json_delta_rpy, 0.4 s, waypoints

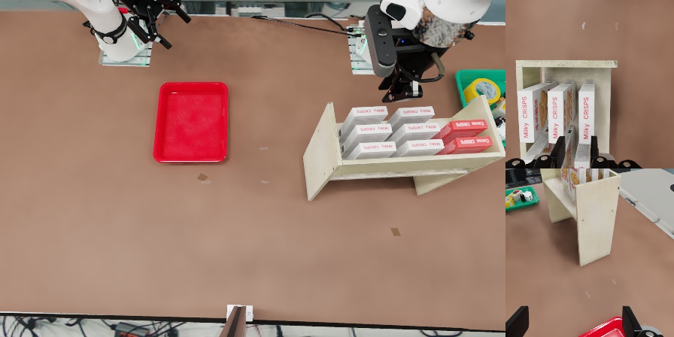R 315 -165 439, 34 69 -64, 90 -44 0, 89. L 506 299 497, 3 -1 -100, -100 -7 -3, 29. Camera 866 21 1045, -32 0 -95, -2 100 1

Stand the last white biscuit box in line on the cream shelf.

{"right": {"position": {"x": 0.0, "y": -0.1, "z": -0.1}}, "left": {"position": {"x": -3.3, "y": 0.8, "z": 3.2}, "rotation": {"roll": -0.1, "pitch": -0.3, "yaw": 0.4}, "grip": 0.32}}
